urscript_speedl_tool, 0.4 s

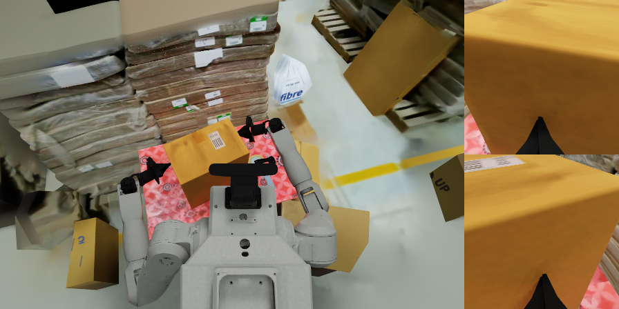R 2 1098 765, -97 25 -6, -6 -1 100, 0. L -333 1099 585, 73 24 63, 65 1 -76, 0. Camera 1452, -2 86 50, 100 2 0

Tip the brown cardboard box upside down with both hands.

speedl(in_tool([-0.072, -0.045, -0.061, 0.01, -0.01, 0.00]), a=5) # right
rq_move(255) # right
speedl(in_tool([-0.077, 0.060, -0.063, 0.00, -0.01, -0.01]), a=5) # left
rq_move(255) # left
